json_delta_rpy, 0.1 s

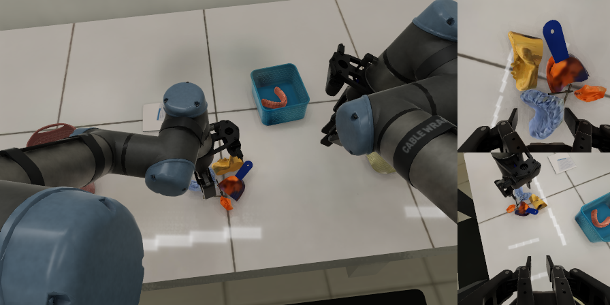R 464 -174 194, 0 39 -92, 97 -21 -8, 28. L 447 100 21, 0 0 -100, -91 -41 0, 76. Camera 8 -11 855, 53 5 -85, 3 -100 -4

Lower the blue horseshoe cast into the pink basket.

{"left": {"position": {"x": -0.5, "y": 0.2, "z": 0.3}, "grip": 0.41}}
